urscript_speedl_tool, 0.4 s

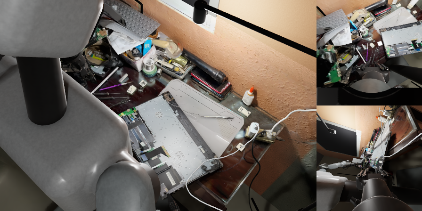R 36 1048 280, -35 16 92, 29 95 -5, 34. L -254 1015 736, 25 96 9, 33 0 -95, 28. Camera 1147, 0 85 52, 100 0 0

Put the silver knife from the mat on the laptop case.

speedl(in_tool([0.145, -0.053, 0.029, -0.08, -0.76, -0.61]), a=5) # right
rq_move(173) # right
speedl(in_tool([0.000, 0.000, 0.000, 0.00, 0.00, 0.00]), a=5) # left
rq_move(174) # left
